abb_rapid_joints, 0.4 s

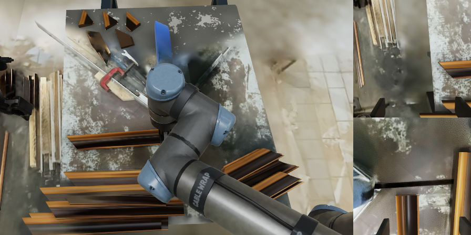R joints -40 -99 -108 -64 90 140, 432 29 157, 0 0 -100, -100 0 0, 87. L joints -56 -90 -106 -74 90 36, 473 435 234, 1 0 -100, -5 -100 0, 88. Camera 171 52 939, 36 -8 -93, -8 -100 5
T_ROB_R: MoveAbsJ [-39.9,-98.8,-107.7,-63.5,89.9,140.1], vmax, fine, tool0;
T_ROB_R: g_MoveTo 87.1;
T_ROB_L: MoveAbsJ [-56.4,-90.1,-105.5,-74.2,90.1,36.2], vmax, fine, tool0;
T_ROB_L: g_MoveTo 87.6;

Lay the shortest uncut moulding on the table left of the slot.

T_ROB_R: MoveAbsJ [-42.7,-91.5,-110.0,-68.5,89.9,137.4], vmax, fine, tool0;
T_ROB_R: g_MoveTo 87.4;
